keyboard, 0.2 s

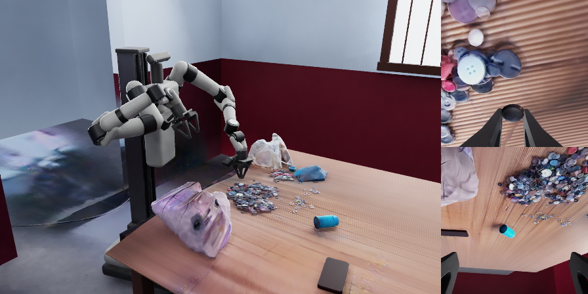R -115 501 1539, 53 83 -19, 32 2 95, 89. L 101 783 1733, 1 100 -7, -66 6 75, 17. Camera 811, 0 34 94, 100 0 0

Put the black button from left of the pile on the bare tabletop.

L> d21 r2 w15 i1 e6 l1 x7
